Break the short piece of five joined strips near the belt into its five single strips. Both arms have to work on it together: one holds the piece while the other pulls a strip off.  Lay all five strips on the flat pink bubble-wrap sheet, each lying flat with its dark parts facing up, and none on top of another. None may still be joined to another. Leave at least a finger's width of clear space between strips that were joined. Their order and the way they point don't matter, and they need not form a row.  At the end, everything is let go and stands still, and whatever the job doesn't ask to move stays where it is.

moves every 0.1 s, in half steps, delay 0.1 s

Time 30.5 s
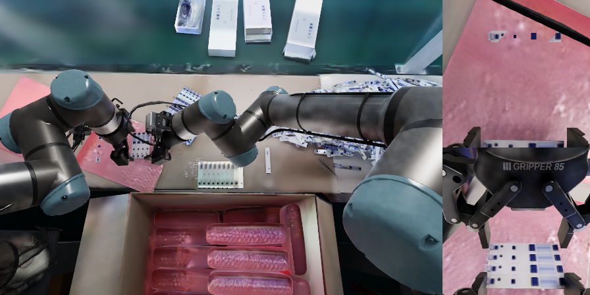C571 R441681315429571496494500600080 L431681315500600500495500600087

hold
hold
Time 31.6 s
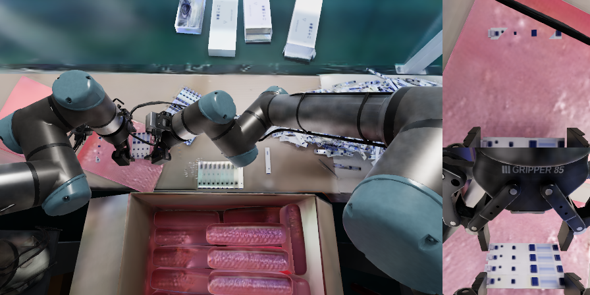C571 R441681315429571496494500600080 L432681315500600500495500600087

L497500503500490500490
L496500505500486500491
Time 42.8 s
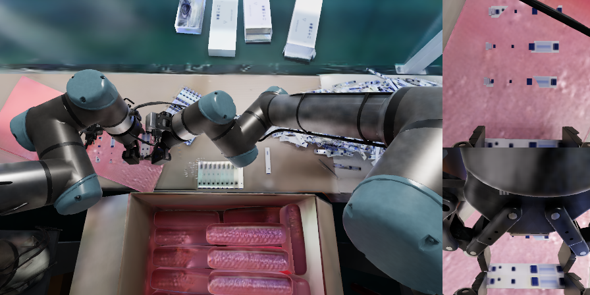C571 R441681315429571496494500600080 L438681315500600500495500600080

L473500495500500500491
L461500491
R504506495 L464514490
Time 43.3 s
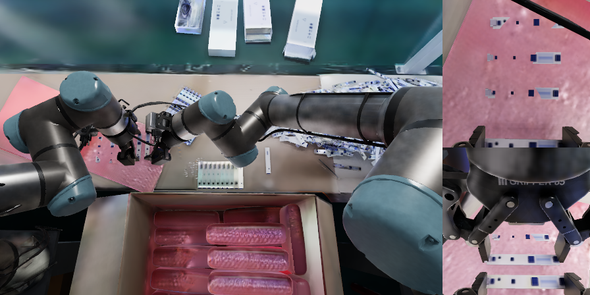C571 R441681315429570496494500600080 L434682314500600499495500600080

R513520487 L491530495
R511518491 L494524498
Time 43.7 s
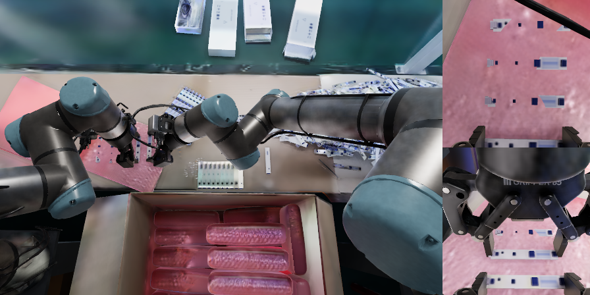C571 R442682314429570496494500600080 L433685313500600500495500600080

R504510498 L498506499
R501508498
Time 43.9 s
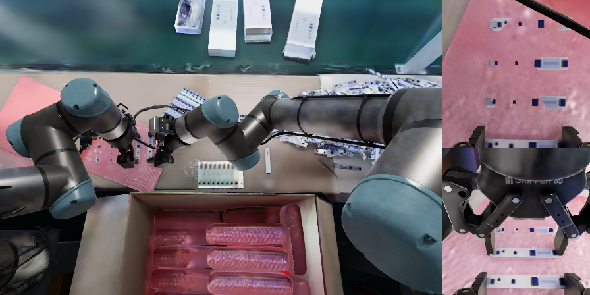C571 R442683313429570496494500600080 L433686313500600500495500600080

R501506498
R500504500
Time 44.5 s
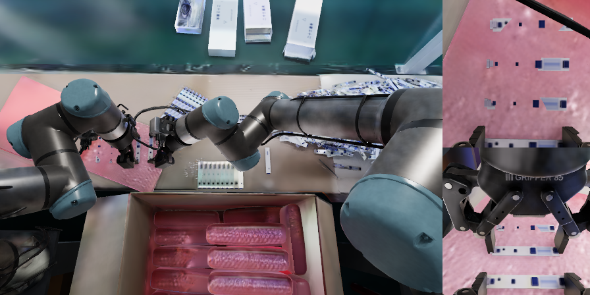C571 R443684313429570496494500600080 L433686313500600500495500600080

hold
hold
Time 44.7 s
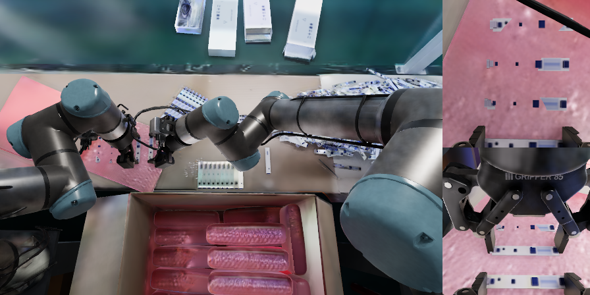C571 R443684313429571496494500600080 L433686313500600500495500600080

hold
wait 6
R501498498500500500514 L502498501501500498514
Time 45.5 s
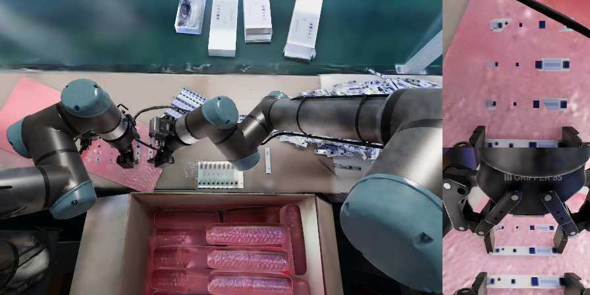C571 R443684313429571496494500600080 L433686313500600499495500600080

R501498498500500500508 L502496501501500498508
R508486499500500500508 L497482500501500498508
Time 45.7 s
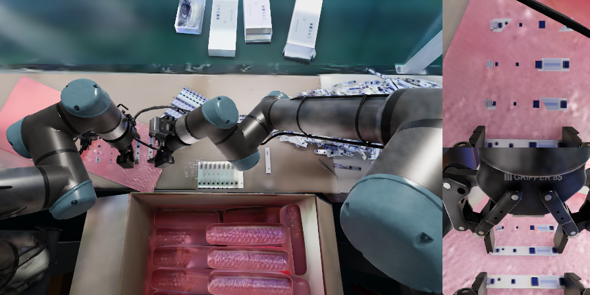C571 R443684313429571496494500600080 L433686313500600500495500600080

R517474501500500500508 L493470499500500500508
R537444502 L483434499
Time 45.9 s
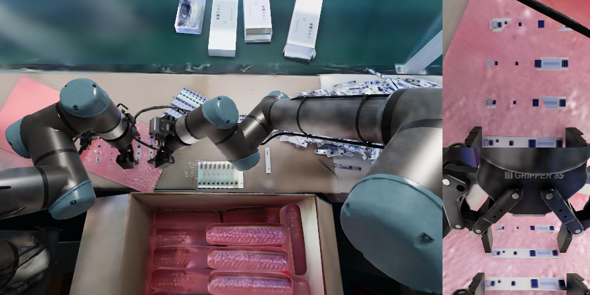C571 R443683313429571496494500600086 L433685313500600500495500600086

R556418505 L476402498
R566404506 L472386500
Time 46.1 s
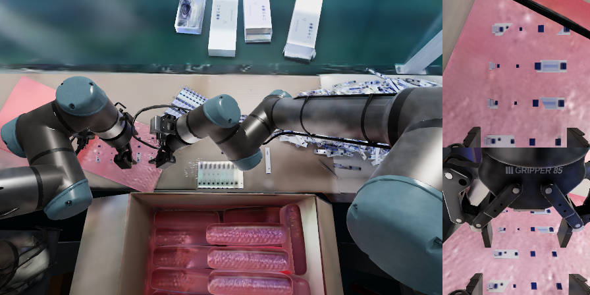C571 R444681313429571496494500600088 L432682313500600500495500600087

R569400505 L472380500
R559416505 L474398499
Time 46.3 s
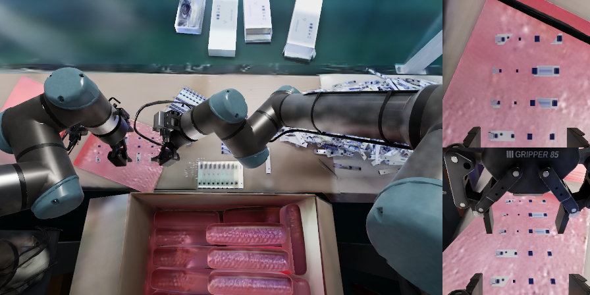C571 R448675313429571496494500600088 L431675313500600500495500600087

R549432504 L480418499
R531456503 L486446498
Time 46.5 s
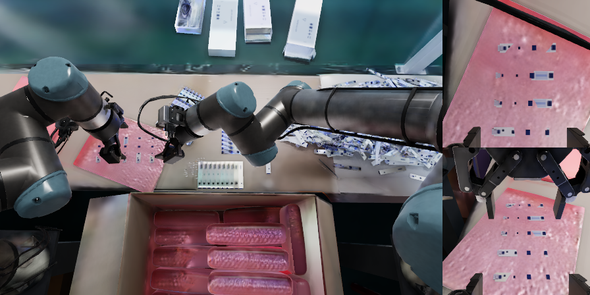C571 R452669314429571496494500600088 L429669313500600500495500600087

R522474502 L490468499
R512486502 L494484500
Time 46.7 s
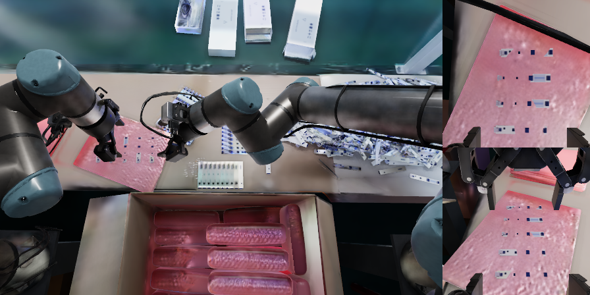C571 R454666314429571496494500600088 L428665313500600500495500600087

R507494501 L497492500
R504496501
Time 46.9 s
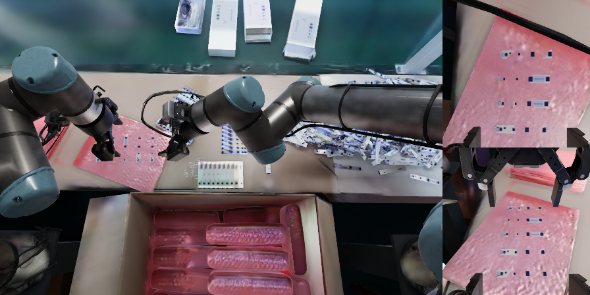C571 R455665314429571496494500600088 L428664313500600500495500600087

hold
hold
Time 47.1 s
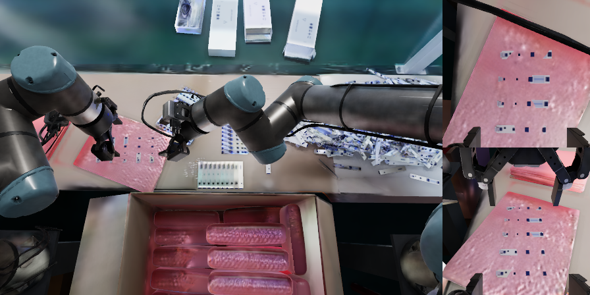C571 R455665314429571496494500600088 L428663313500600500495500600087

hold
hold
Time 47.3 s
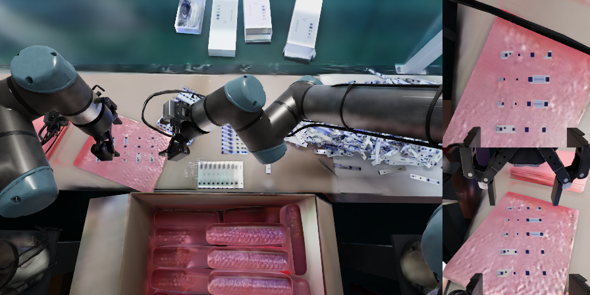C571 R455665314429571496494500600088 L428663313500600500495500600087

hold
hold
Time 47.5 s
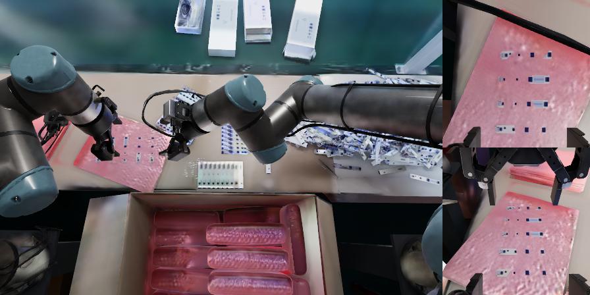C571 R455665314429571496494500600088 L428663313500600500495500600087

hold
hold
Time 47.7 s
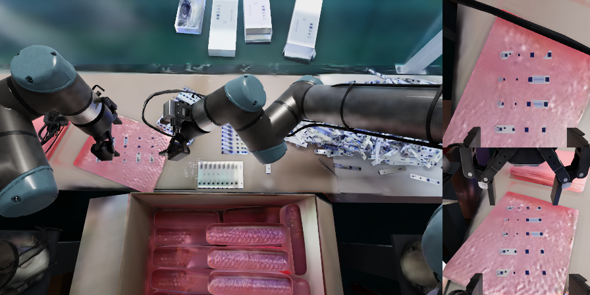C571 R455665314429571496494500600088 L428663313500600500495500600087

hold
hold
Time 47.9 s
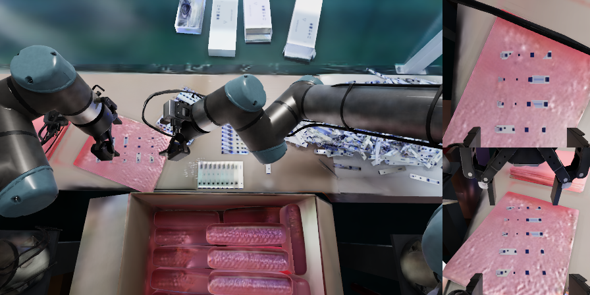C571 R455665314429571496494500600088 L428663313500600500495500600087

hold
hold
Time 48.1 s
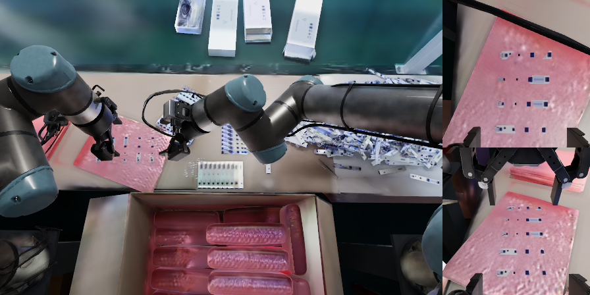C571 R455665314429571496494500600088 L428663313500600500495500600087

hold
hold
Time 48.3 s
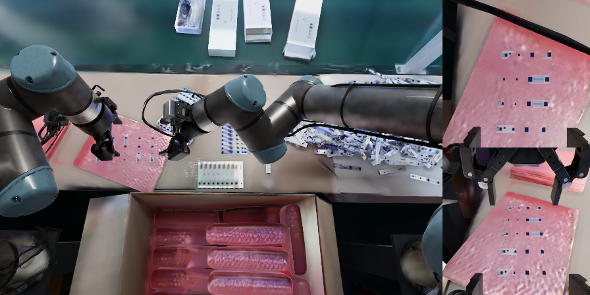C571 R455665314429571496494500600088 L428663313500600500495500600087

done
